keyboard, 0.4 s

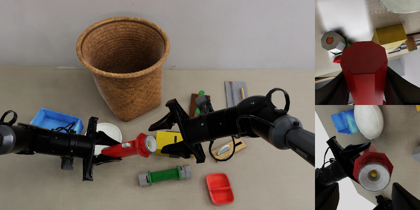R 8 535 330, -83 55 12, 45 77 -44, 58. L -110 629 343, 83 54 13, -2 -20 98, 34. Camera 723, 0 78 63, 100 0 0

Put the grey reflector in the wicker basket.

R> a1 s1 x1 L> x34
